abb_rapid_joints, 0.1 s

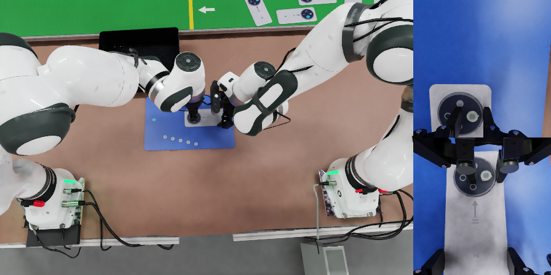R joints 29 27 28 -144 20 184 -57, 257 -76 9, 0 34 -94, 100 1 0, 73. L joints -80 30 17 -122 -15 151 -142, 272 25 19, 0 0 -100, 100 1 0, 28. Camera -158 -8 1029, 31 -1 -95, -4 -100 0
T_ROB_R: MoveAbsJ [28.9,27.1,28.5,-144.0,19.9,184.5,-56.6], vmax, fine, tool0;
T_ROB_R: g_MoveTo 73.4;
T_ROB_L: MoveAbsJ [-79.8,30.0,16.5,-121.7,-15.0,150.6,-142.3], vmax, fine, tool0;
T_ROB_L: g_MoveTo 27.9;

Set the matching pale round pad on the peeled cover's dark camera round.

T_ROB_R: g_MoveTo 60.1;
T_ROB_L: MoveAbsJ [-80.6,28.5,17.3,-122.1,-14.2,149.5,-143.1], vmax, fine, tool0;
T_ROB_L: g_MoveTo 27.5;
